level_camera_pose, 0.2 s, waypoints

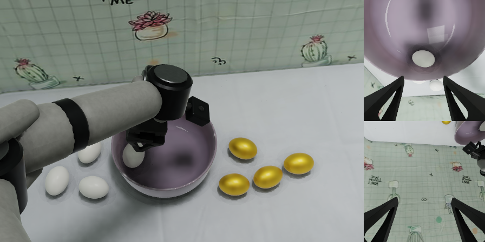R 274 448 315, -18 60 78, -98 -3 -21, 89. L -78 734 442, -24 97 -2, 3 -1 -100, 65. Camera 848, 0 84 54, 100 0 0
R568612329482560578402497479089 L480684360476597498503499400065

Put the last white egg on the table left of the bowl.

L480683361476597499503500400066
